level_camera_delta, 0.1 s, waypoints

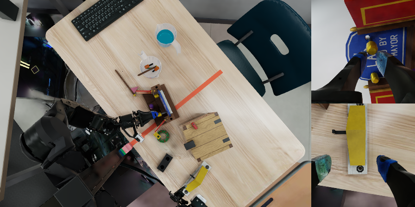R 147 984 -303, 37 82 43, 75 0 -66, 62. L 4 977 20, 96 5 26, -10 98 15, 14. Camera 1074, 0 100 6, 100 0 0

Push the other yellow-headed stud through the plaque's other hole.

R500500500500500500499 L503497502500499499486
